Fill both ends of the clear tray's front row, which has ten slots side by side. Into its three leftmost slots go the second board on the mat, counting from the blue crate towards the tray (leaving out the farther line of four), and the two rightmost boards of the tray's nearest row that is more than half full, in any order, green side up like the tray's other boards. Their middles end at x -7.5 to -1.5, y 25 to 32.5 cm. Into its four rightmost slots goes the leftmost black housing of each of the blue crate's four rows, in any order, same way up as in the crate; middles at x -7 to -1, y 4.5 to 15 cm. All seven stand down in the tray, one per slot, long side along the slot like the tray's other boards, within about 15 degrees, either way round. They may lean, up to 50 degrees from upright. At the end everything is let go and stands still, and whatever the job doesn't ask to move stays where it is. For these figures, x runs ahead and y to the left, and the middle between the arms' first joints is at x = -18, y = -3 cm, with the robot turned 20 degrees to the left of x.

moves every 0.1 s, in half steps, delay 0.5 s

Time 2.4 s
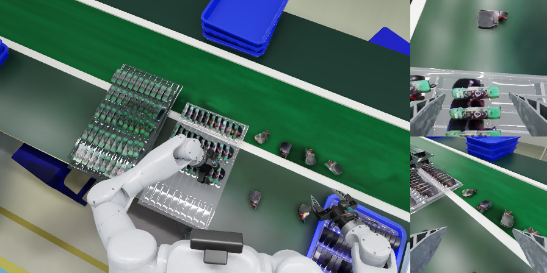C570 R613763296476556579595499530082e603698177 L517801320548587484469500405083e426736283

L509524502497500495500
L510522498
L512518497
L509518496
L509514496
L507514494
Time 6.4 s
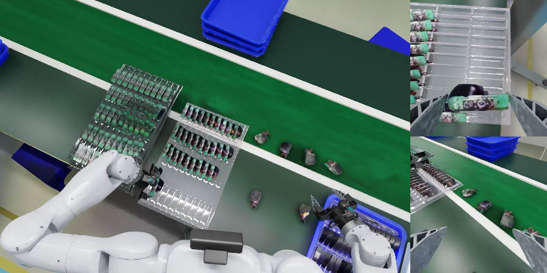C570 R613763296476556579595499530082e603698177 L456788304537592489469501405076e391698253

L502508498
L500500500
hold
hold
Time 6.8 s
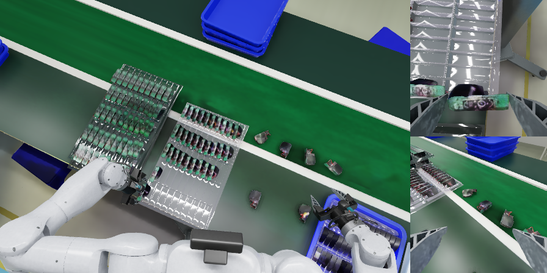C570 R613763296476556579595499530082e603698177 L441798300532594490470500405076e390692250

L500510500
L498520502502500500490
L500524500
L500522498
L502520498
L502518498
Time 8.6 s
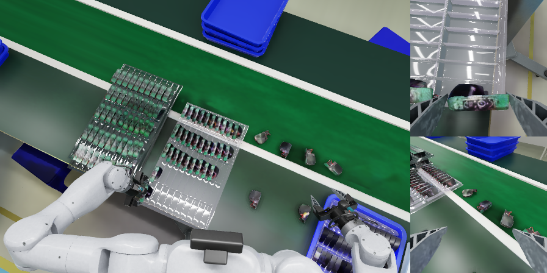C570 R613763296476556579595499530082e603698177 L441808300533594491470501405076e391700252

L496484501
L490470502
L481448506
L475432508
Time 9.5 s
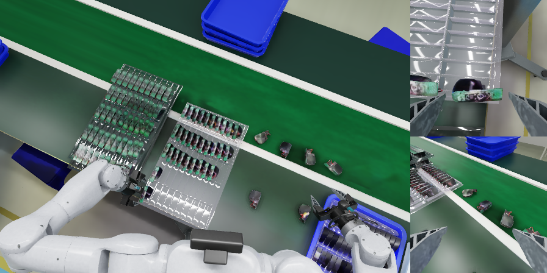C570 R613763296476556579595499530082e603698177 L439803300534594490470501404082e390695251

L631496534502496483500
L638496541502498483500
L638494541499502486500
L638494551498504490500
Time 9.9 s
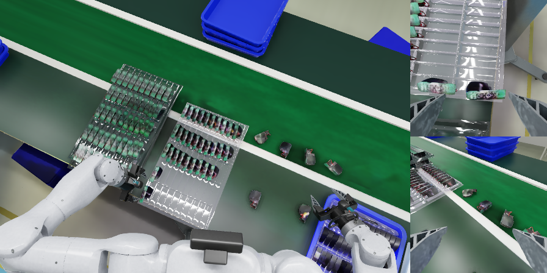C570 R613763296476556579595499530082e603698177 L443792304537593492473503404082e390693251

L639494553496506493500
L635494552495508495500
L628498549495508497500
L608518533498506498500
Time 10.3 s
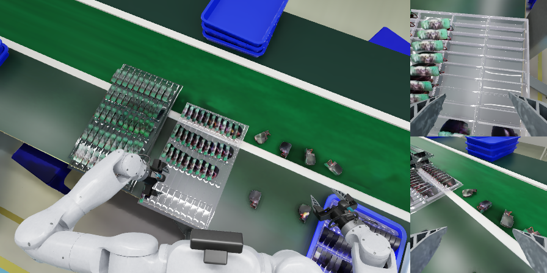C570 R613763296476556579595499530082e603698177 L465793309545589493475504403082e393708255

L587538515498504498500
L556542502
L534534497e522506516
L514518499e507496511
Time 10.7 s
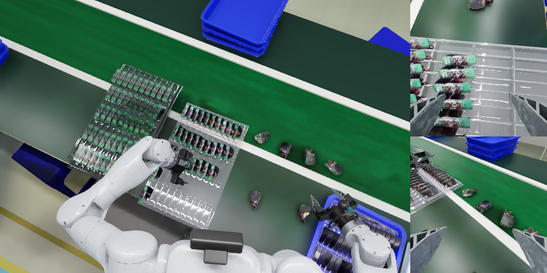C570 R613763296476556579595499530082e603698177 L494793320547587487472501404082e410730271

L502504500
hold
hold
hold
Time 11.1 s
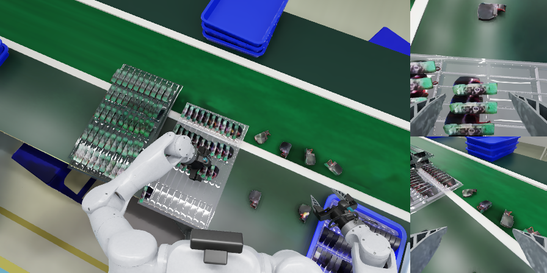C570 R613763296476556579595499530082e603698177 L509800323548587485470500405082e423737280

L505508503499502496500
L509518504496504493500
L509522502497502495500
L510522498
L511520493
L509518494
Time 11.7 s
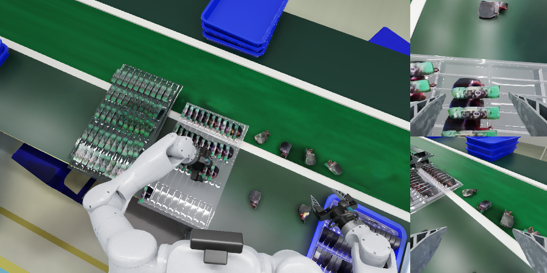C570 R613763296476556579595499530082e603698177 L510801323548586485469500405082e424736281

L507514496
L507514496
L505510497
L502504498
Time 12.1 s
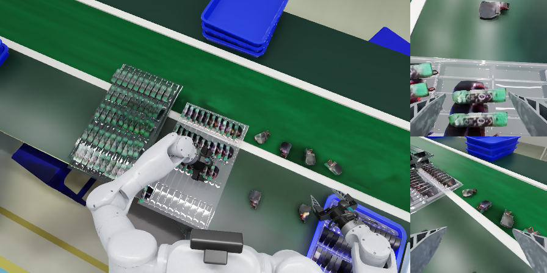C570 R613763296476556579595499530082e603698177 L512805324551585483468500405082e426738281

hold
hold
L500502500500500498478
L500502498500500498478
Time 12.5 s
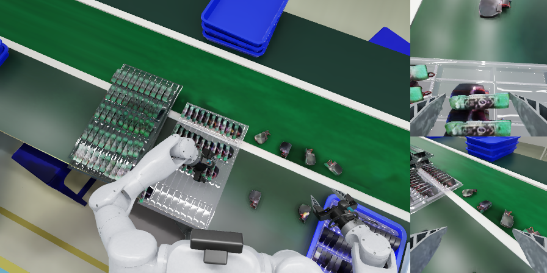C570 R613763296476556579595499530082e603698177 L514808323551585483468500405082e427739281

L500502500500498500485
L500500500500500500485
L500500500500500500485
hold
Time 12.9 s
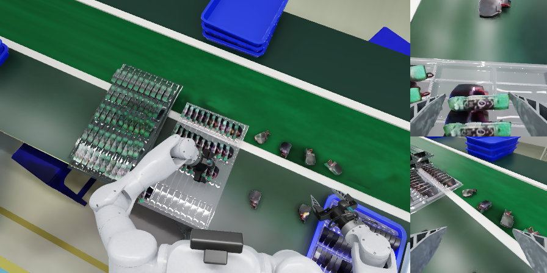C570 R613763296476556579595499530082e603698177 L514808323551585483468500405079e428739281

hold
L496484501
L494466501
L493432506
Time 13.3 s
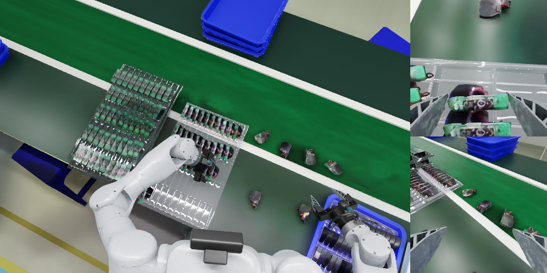C570 R613763296476556579595499530082e603698177 L514808323551584483468500405076e427739281

L492408508
L476414503
L460430497502500502490
L421460479504500507490
L394480464507500511490e414442454
L368498452505500513490e403430433
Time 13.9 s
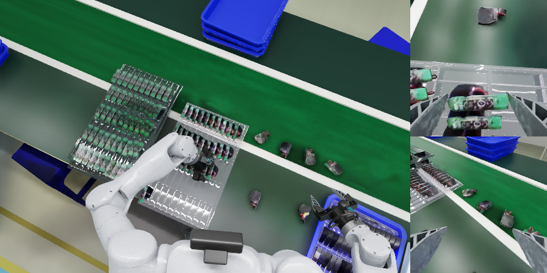C570 R613763296476556579595499530082e603698177 L513799322551584482468499405076e424736281

L357502448505500513490
L357504448505498513490
L357504446505498515490
L365506448503498516490
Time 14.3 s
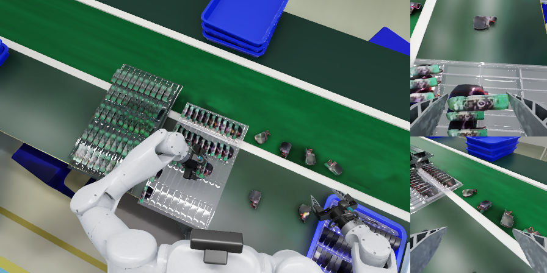C570 R613763296476556579595499530082e603698177 L504788321549585484468501405076e417731279

L372508451503498514490
L408530463502500510490
L434556472500500508490
L469558482
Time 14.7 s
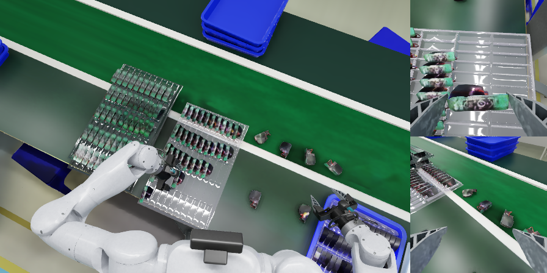C570 R613763296476556579595499530082e603698177 L474788310541590489469502405076e397713263

L488550490
L501526496
L503508495
hold
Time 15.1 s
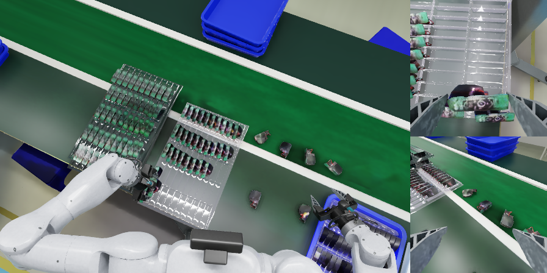C570 R613763296476556579595499530082e603698177 L452792303534594492469504405076e390696252

hold
L500510500
L502520500
L503522497
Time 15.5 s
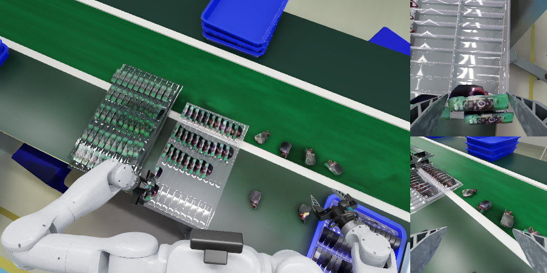C570 R613763296476556579595499530082e603698177 L449800301533594492470502405076e391698252

L503520497
L502518500
L502518500
L502516500
L502514498
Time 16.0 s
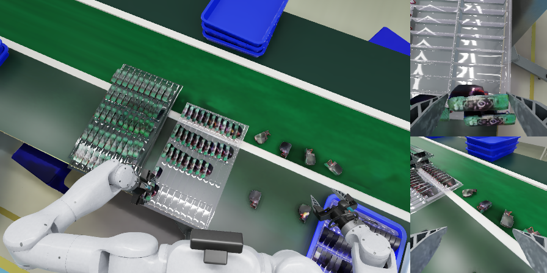C570 R613763296476556579595499530082e603698177 L449803301533594492470503405076e391700253

L500508500
hold
hold
hold
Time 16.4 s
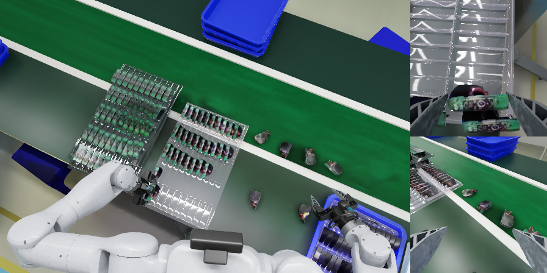C570 R613763296476556579595499530082e603698177 L449806301533594492470503405076e391703253

L500500500500500500514
L500500500500500500508
L500500500500500500506
hold
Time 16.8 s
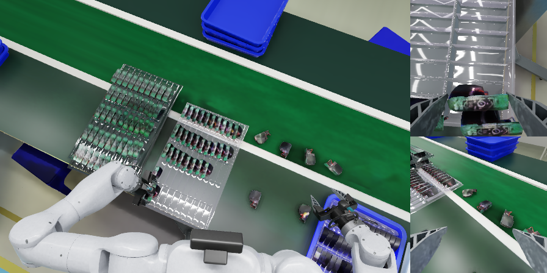C570 R613763296476556579595499530082e603698177 L450808301534594492469503405076e392704254

hold
hold
R490512500498494498500 L494484501
R480522500497486497500 L488468503
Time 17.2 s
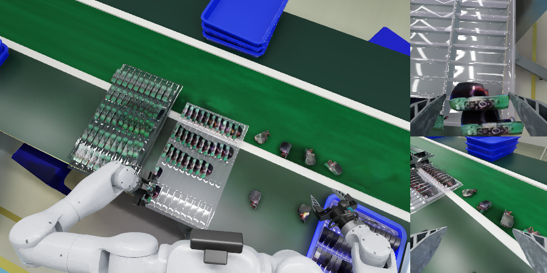C570 R613763296476556579595499530082e603698177 L450808301534594492469503405081e392704253

R459542499493474495500 L477440507
R446556498490466494500 L472422510
R429570495488456494500 L460420515502484500500
R421580493486452493500 L454424516502468498500
R416582492486450491500 L442432517500452498500
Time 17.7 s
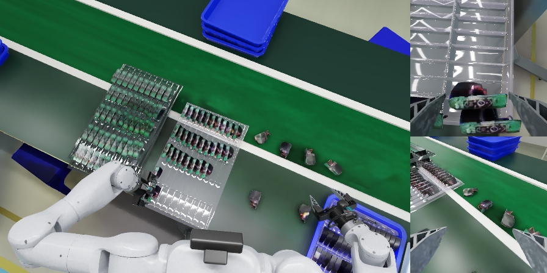C570 R612764296474557578594498533082e605698178 L449806301534594491470502405082e391701253

R414580491488450490500 L438436518500440498500
R415578486487452489500 L434440515500436498500
R414578480485452489500 L436440514499436496500e525408466
R417576488490462492500 L441446513499442496500e526422472
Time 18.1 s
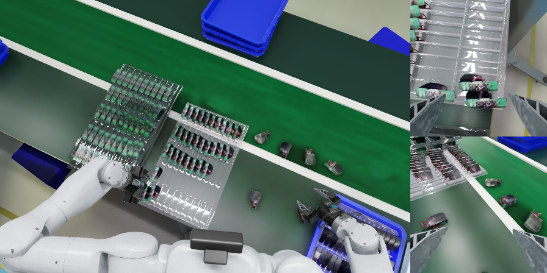C570 R600777294458564565582497557082e613697187 L443791303536593494478502403082e390689249

R425574496492470493500 L446454508498450498500
R446558498493480495500 L462468504498466498500
R463544500495486495500 L475476506500478500500
R481526496498494498500 L488488503500488500500
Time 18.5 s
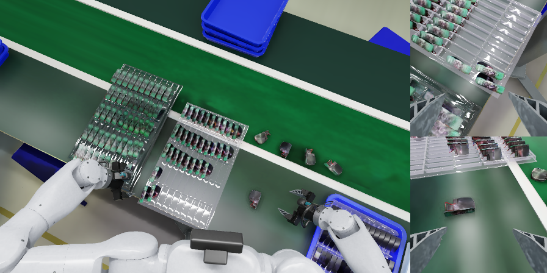C570 R583794291445573541558498581082e624696207 L432778307540591511522502402082e392671242

R492510492 L496496501
R501504496 L502498500
hold
hold
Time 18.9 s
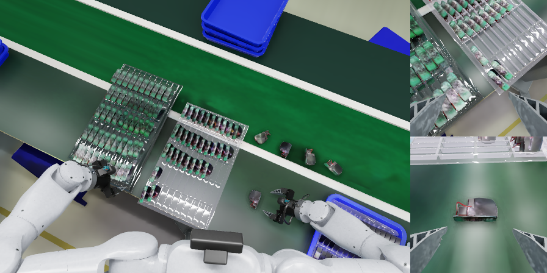C570 R570806292442576530545499589082e629693234 L423770309536591521552500414082e396660237

hold
R492508502500498500500
R485514505498494498500
R479520505498490498500
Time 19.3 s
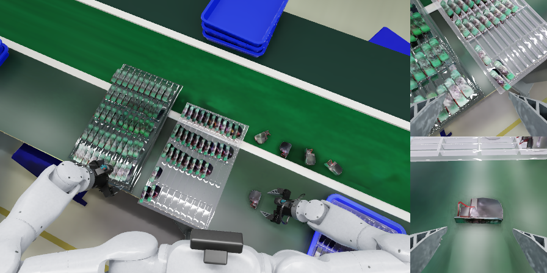C570 R569808292442576528543500590082e629693241 L422769309535591523554500416082e396659236

R477520509500490500500
R482520504500494500500
R487516505
R488514503
R489512505
R489510505
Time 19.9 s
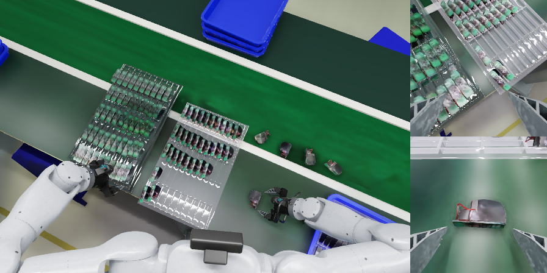C570 R566811293441577525540500592082e628693248 L422769309536591523554500416082e396659236

R489510505
R493506504
hold
hold
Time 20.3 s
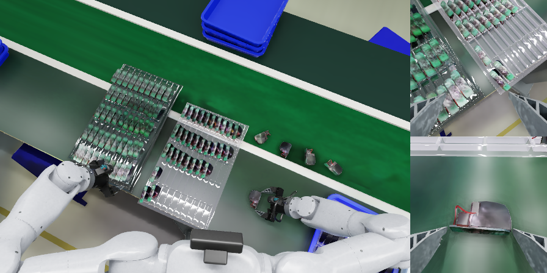C570 R564814294441577524538500592082e626695253 L422769309536591523554500416082e396659236

hold
hold
hold
R500500500500500500479
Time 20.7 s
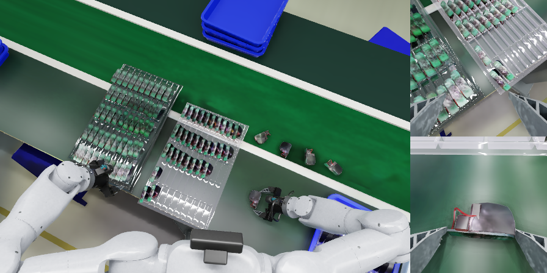C570 R562816294441577524538500593082e625696256 L422769309536591523554500416082e396659236

R500500500500500500479
R500500500500500500484
R500500500500500500484
R500500500500500500484
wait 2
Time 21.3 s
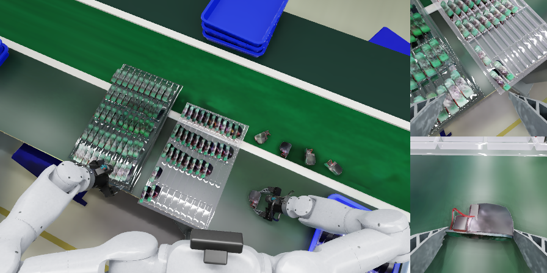C570 R562816294441577524538500592077e625696256 L422769309536591523554500416082e396659236

R500482500
R500464500
R500428502
R503402503
R495398513509496504490
R486408520513490505490
R471438517522474507490
R457460518533458509490
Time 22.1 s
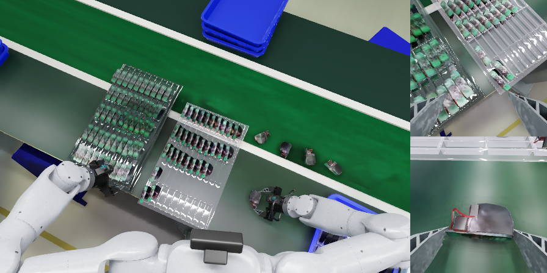C570 R562811293441577523537501593077e626694251 L422769309536591523554500416082e396659236

R450484507534446507490
R446496504536440506490
R443502500536438506490
R443502500534438507490
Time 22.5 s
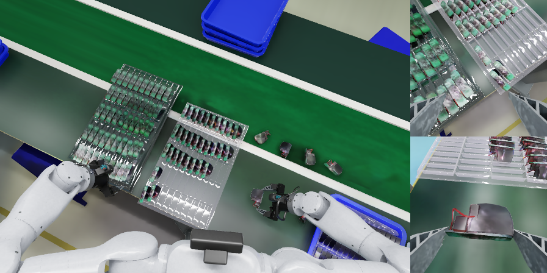C570 R559794294438575522529496596077e629692233 L422769309536591523554500416082e396659236

R441500501534438507490
R441500503536438506490
R437500502538438506490
R435500502540440505490
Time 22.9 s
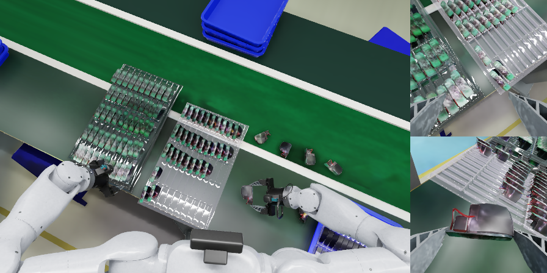C570 R549789296426565514492470595077e628690246 L422769309536591523554500416082e396659236

R429498504540444503490
R427498502539446501490
R421496503543448501490
R419496504545450498490
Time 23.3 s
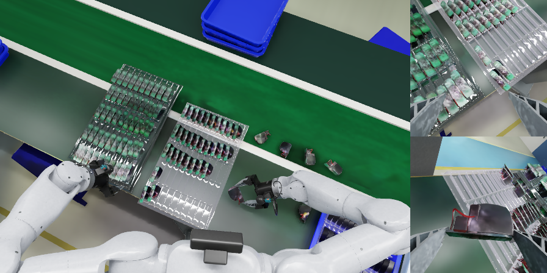C570 R539789297420560499459447574077e623690262 L422769309536591523554500416082e396659236

R414496499545452498490
R411496497545454498490
R409496496546458496490
R405496497548460493490
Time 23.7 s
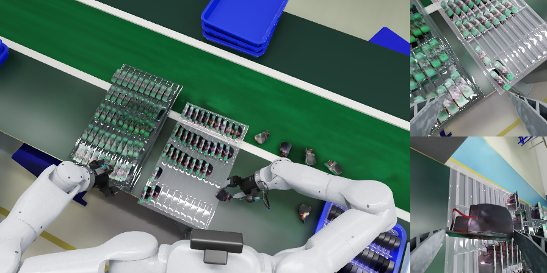C570 R524789298424563483435429526077e614692276 L422769309536591523554500416082e396659236

R403496495550462493490
R401496496552466495490
R400496492550470495490
R399498490550470493490
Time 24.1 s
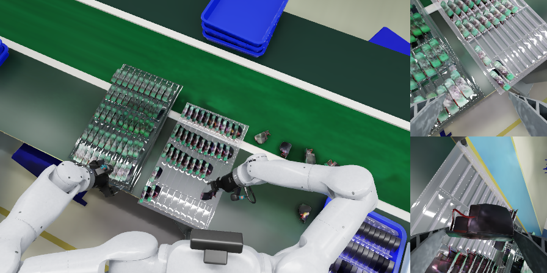C570 R507789300432571482432430479077e604692286 L422769309536591523554500416082e396659236

R397498488550470493490
R397498488552470493490
R405502488548472493490
R411508487542474495490
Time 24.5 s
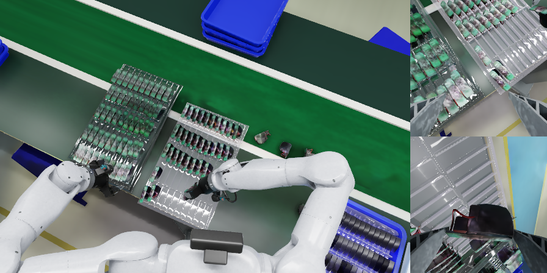C570 R490789301439579493437446443077e591691295 L422769309536591523554500416082e396659236

R437534492530482495490
R459558491520488496490
R484560493510494498490
R494550493
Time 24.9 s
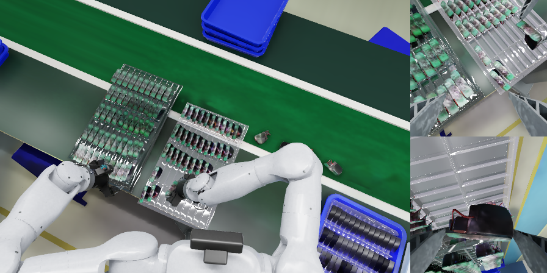C570 R469788302443581515451481415077e568692302 L422769309536591523554500416082e396659236

R502530498
R502510498
hold
hold
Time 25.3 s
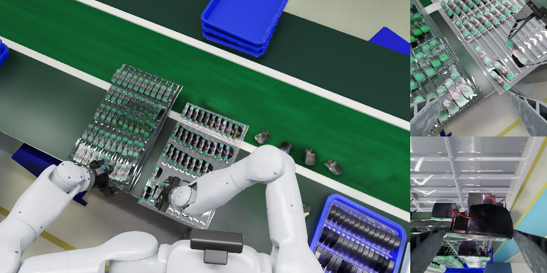C570 R457795301443578525460500408077e552696303 L422769309536591523554500416082e396659236

hold
R500512500
R498522498502500502490
R500524498
